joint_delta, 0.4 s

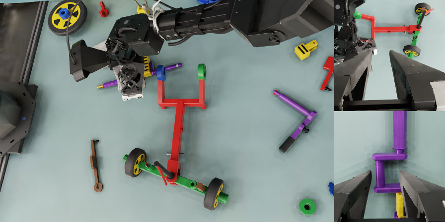R joints -10 43 -22 5 53 -28, 96 111 23, 0 28 -96, 97 23 7, 29. L joints 4 -46 22 -4 63 3, 2 205 392, 1 -76 -65, -100 -2 0, 19. Camera -244 -205 707, 34 29 -89, 10 -96 -27

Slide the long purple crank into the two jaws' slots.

R505513492502498501499 L500500500500500500501
